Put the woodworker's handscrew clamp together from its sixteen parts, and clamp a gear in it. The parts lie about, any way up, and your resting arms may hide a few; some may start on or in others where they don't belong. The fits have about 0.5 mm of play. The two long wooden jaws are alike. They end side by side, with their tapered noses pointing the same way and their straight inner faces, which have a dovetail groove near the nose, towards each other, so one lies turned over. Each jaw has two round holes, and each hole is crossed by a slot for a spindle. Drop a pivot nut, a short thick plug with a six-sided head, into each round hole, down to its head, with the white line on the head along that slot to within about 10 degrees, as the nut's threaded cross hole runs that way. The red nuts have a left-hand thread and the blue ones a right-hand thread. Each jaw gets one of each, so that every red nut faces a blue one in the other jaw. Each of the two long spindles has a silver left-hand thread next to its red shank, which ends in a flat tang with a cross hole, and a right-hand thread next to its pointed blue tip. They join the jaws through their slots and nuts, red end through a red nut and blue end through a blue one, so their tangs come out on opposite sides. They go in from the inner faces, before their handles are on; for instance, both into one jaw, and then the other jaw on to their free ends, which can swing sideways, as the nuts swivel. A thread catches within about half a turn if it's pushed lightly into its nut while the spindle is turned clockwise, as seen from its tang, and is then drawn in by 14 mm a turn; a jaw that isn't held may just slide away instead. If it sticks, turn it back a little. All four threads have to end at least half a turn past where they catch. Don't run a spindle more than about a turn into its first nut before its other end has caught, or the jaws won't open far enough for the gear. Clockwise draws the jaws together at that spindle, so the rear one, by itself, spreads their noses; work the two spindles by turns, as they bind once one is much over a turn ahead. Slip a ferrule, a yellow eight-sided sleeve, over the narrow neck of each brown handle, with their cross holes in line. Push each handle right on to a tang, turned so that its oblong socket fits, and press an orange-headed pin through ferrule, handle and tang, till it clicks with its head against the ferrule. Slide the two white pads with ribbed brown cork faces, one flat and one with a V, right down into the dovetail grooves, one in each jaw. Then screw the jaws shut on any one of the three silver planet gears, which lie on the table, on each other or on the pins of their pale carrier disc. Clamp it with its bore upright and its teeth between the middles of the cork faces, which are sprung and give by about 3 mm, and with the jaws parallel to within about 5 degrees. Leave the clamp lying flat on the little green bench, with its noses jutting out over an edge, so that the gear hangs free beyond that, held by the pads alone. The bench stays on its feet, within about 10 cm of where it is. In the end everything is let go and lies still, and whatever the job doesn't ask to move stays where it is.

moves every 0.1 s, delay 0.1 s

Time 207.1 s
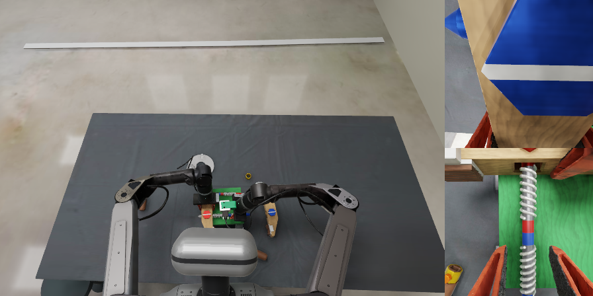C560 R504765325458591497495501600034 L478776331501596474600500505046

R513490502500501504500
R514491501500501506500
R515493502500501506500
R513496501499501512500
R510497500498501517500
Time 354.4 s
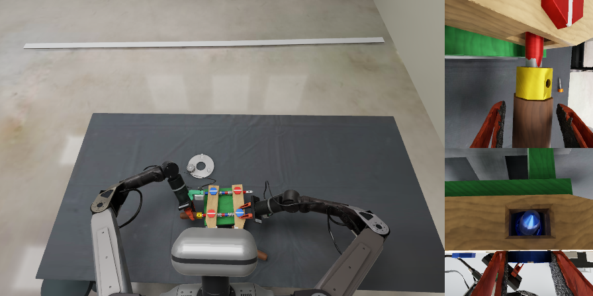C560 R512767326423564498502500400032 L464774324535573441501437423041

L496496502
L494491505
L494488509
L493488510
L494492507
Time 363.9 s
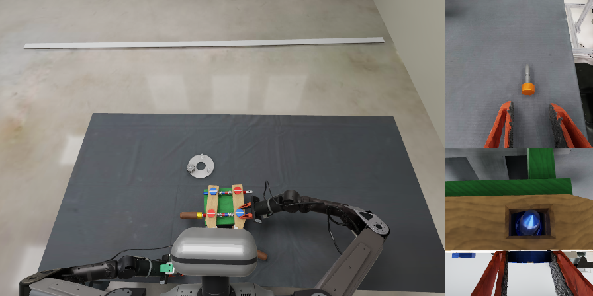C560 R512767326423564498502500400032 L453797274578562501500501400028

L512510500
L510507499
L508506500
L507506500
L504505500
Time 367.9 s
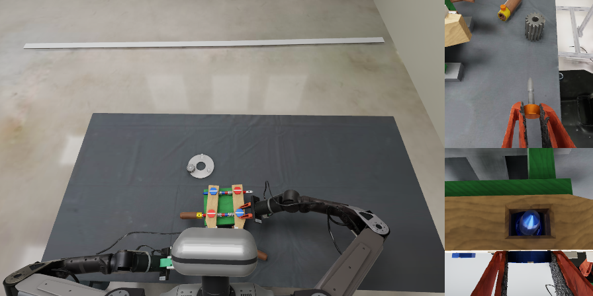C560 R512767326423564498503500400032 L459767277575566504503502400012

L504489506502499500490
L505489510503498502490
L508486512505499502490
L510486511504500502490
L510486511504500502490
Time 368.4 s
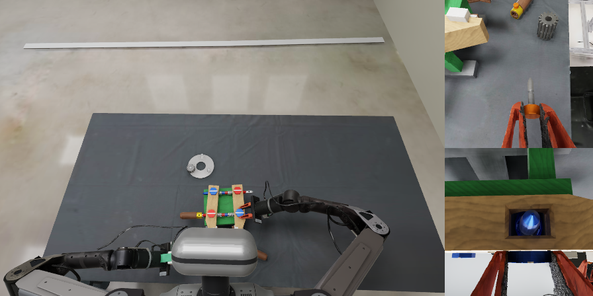C560 R512767326423564498503500400032 L458764282571570509507505400012

L510487510504500502490
L509490510504500501490
L509493511504500501490
L508494512503499502490
L509494512503500501490
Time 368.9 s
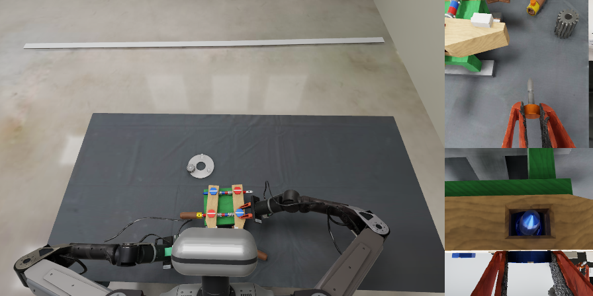C560 R512767326423564498503500400032 L460761288565575515511511401012

L509494513503500501490
L508495513503499502490
L509495514503500502490
L508496512503500501490
L507496513503500501490
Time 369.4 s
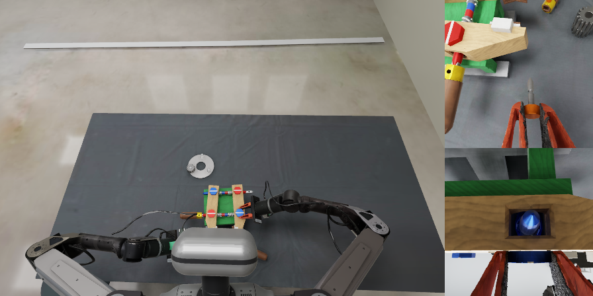C560 R512767326423564498503500400032 L462760295560577520512516402012

L507497513503499502490
L508496515503499502490
L509496513503500502490
L508496514502499502490
L509496513502499502490
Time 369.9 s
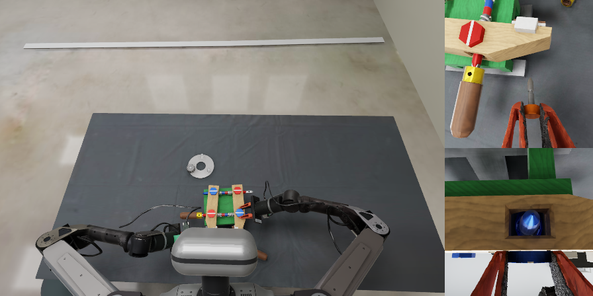C560 R512767326423564498503500400032 L464760302554580526514522403012

L508496514503499502490
L508497510502500501490
L508497511502500502490
L507497513503499502490
L509496513503500502490
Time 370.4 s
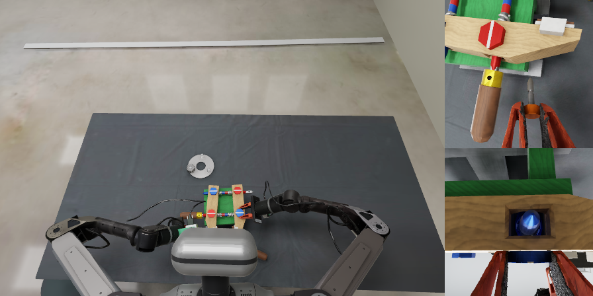C560 R512767326423564498503500400032 L465760309548582531516526405012

L508497512502500502490
L508496512502499502490
L507497510502499502490
L508497509
L507497508502500501490
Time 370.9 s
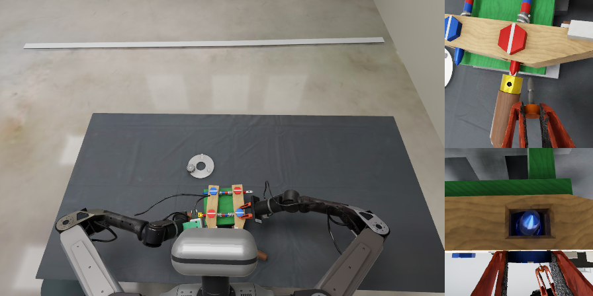C560 R512767326423564498503500400032 L467760315542583535517531406012

L505497507
L507497504
L506497505501500500490
L505497505
L506497505502501500490
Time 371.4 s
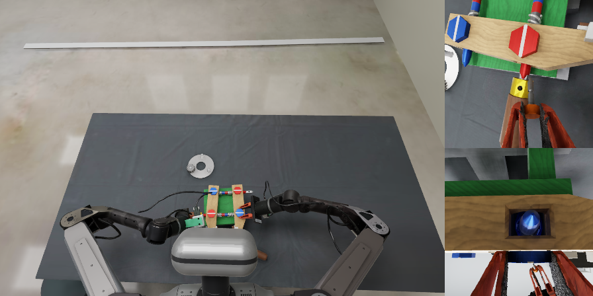C560 R512767326423564498503500400032 L468761318539584538518533407012

L505497505501500501490
L506497504
L506496504501501499490
L505497503501501499490
L504497502501501500490
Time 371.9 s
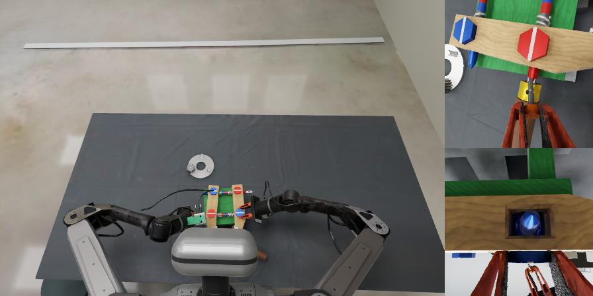C560 R512767326423564498503500400032 L468760321537584539518535408012

L505497502
L505497502
L504497503501500499490
L504497503
L505497502501501500490
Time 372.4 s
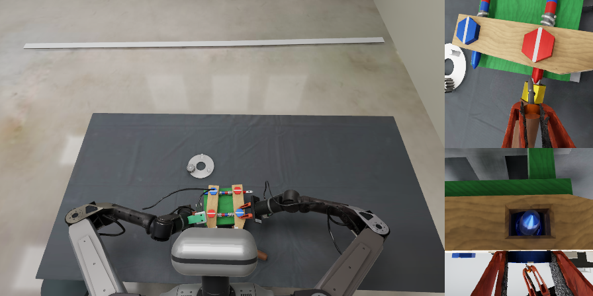C560 R512767326423564498503500400032 L469761322536584540518536408012

L505497502
L505497502
L504497502
L504497502501500500490
L505497502
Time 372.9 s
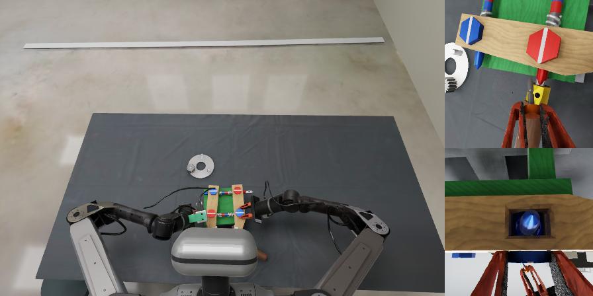C560 R512767326423564498503500400032 L469761323534585541518537409012

L506497502
L505497502
L504497501508521509490
L504497500516541519490
L504497499518546521490
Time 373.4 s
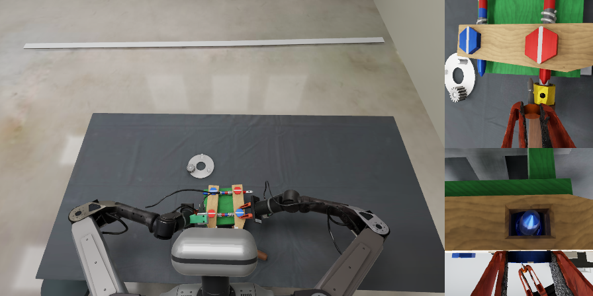C560 R512767326423564498503500400032 L469760324533585542494546411012

L504497498518546521490
L503497498517545520490
L503498498517545521490
L502499498517546521490
L503499498517546521490
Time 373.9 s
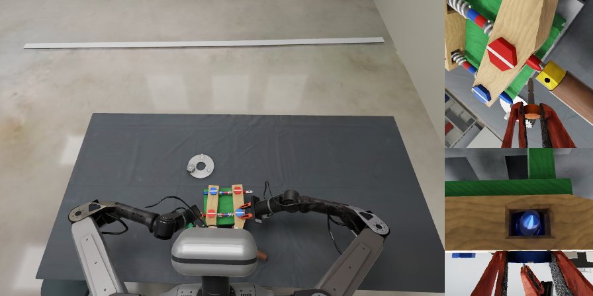C560 R512767326423564498503500400032 L470760325533584542416547472012

L502499498517545521490
L502499497517545521490
L502499497517545521490
L502499497517545520490
L503499498509526510490
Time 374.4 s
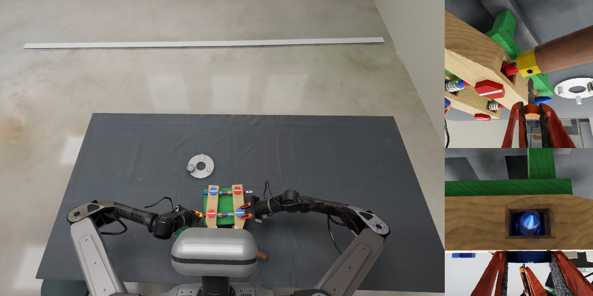C560 R512767326423564498503500400032 L470760325533584542419502559012

L502498498501506501490
L503498498
L503498498
L503498498
L503498499
L503499499
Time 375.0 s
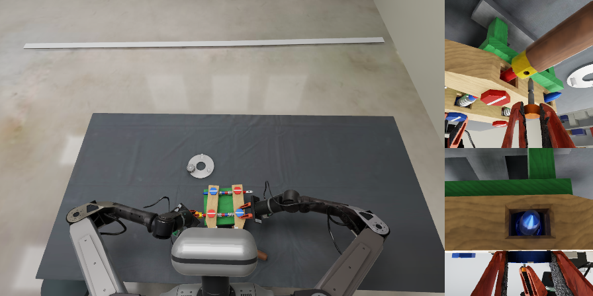C560 R512767326423564498503500400032 L470760324534584542428495569012

L501499500
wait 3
L500500500
L500501500
L501502500
L501504500
L501504501
L501504500
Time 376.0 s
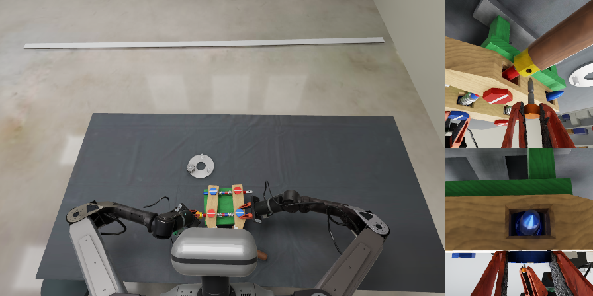C560 R512767326423564498503500400032 L470760324535584541429495570012

L501504500
L501504500
L501503500
L501502500
L501502500
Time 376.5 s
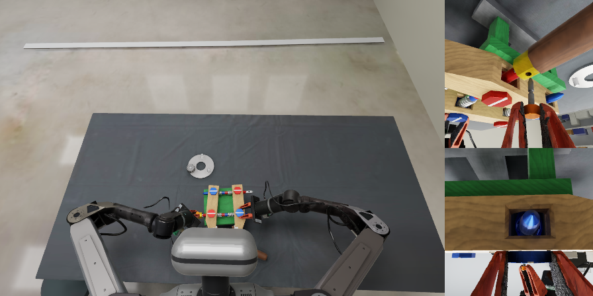C560 R512767326423564498503500400032 L470761325534584542428495570012

L500502500
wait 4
L501501500
L501503500
L501503500
L501502500
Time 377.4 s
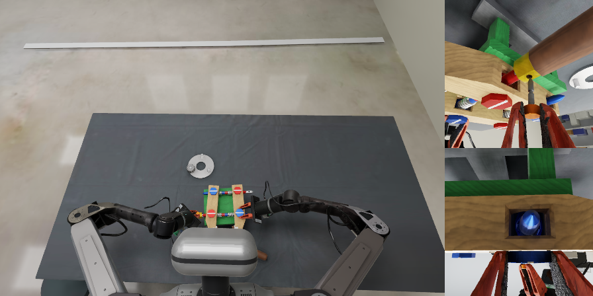C560 R512767326423564498503500400032 L470762325534584541428495569012

L501501500
L501502500
L500503500
L500502500
L500502500
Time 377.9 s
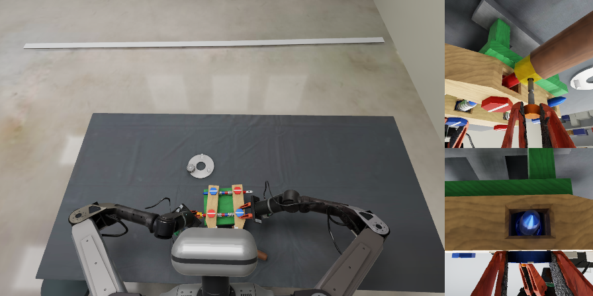C560 R512767326423564498503500400032 L471763325535584541428495570012

L500502501
L500503500
hold
L500502500
L500502501
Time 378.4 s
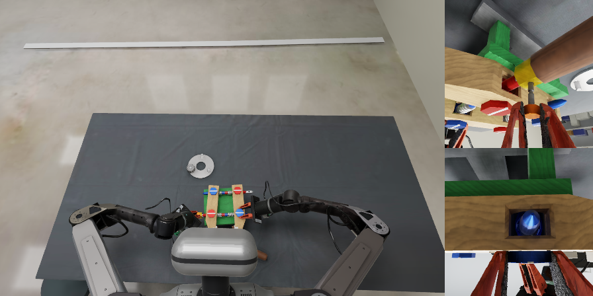C560 R512767326423564498503500400032 L471764325534584541428495569012

L500502500
L500501500
hold
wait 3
L499503501
L498506501
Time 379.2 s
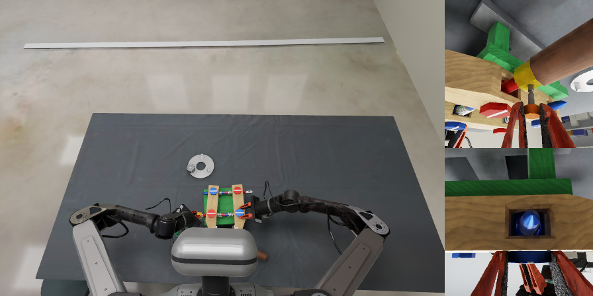C560 R512767326423564498503500400032 L471765325534584541428495570012

L498507501
L498504501
L499503501
L499505501
L499506501
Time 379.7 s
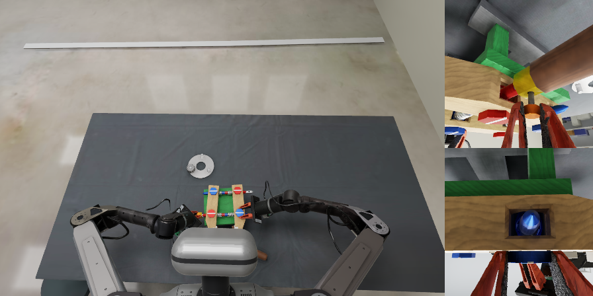C560 R512767326423564498503500400032 L471767325535584541429495570012

L499505501
L499505501
L500505501
L500504500
L500503500
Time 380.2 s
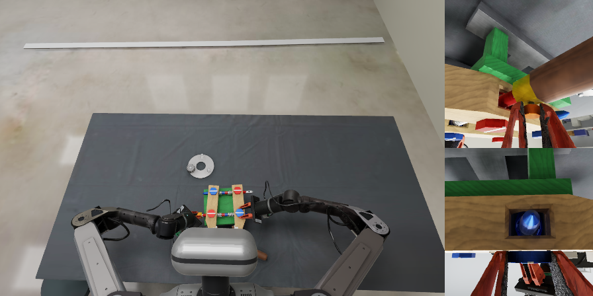C560 R512767326423564498503500400032 L471769325535584541429495570012

L500504501
L500505501
L500505501
L500506501
L500507501
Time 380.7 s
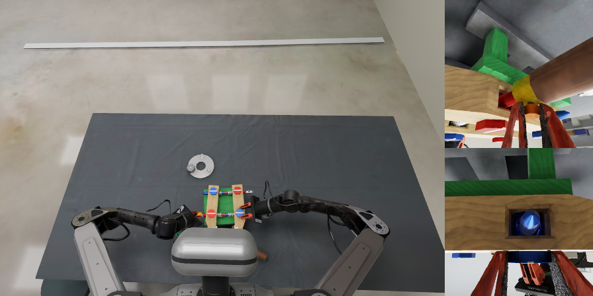C560 R512767326423564498503500400032 L471769325535584542429495570012

L500508501
L500509501
L500509501
L500507501
L500508501
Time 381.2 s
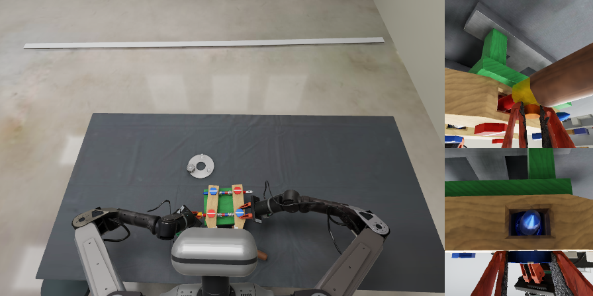C560 R512767326424564498503500400032 L471770326535584542429494570012

L500509501
L500508501
L500508501
L500508501
L500508501
L500508501
L500508501
L500508501
L500508501
L500509501
L500508501
L500508501
L500508501
L500508501
R500501500501500500519 L499508500
R500501500501500500519 L499507500
R500501499500500500515 L498506500
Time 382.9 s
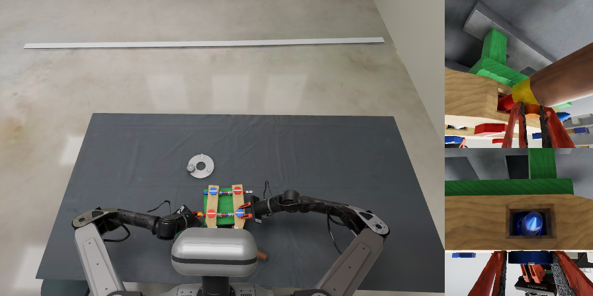C560 R512767326423564499502501400041 L471770326535583543429494570012

R502500498 L498504499
R502500499 L498503499
R502500499 L497503499
L497503499
L498502499
L498501498
L498500499
L498499499
